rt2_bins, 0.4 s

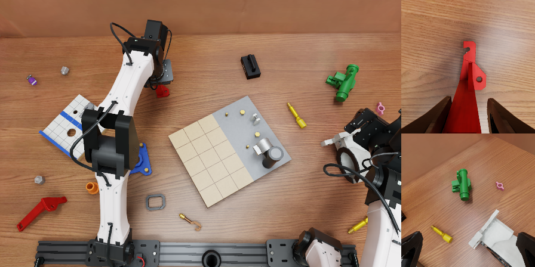R 286 -384 260, 74 -34 -58, -53 -82 -20, 94. L 511 168 90, 26 4 -97, 16 -99 1, 35. Camera 25 33 888, 36 0 -93, 0 -100 0

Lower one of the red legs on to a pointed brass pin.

0 128 128 128 128 128 128 0 128 128 128 128 129 127 200
